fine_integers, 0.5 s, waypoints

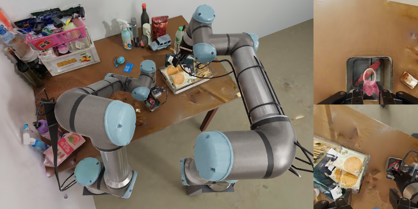R 500 -119 338, 18 18 -97, -71 70 0, 68. L 450 39 54, 0 0 -100, -55 84 0, 26. Camera -152 8 1055, 49 -1 -87, -2 -100 0
49962,-11870,33810,-11221,26794,1433,6789,45004,3890,5361,8930,-30116,-15,2552

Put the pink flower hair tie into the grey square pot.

49956,-11868,33817,-11203,26789,1429,6787,44861,3912,2577,8928,-30084,-29,11
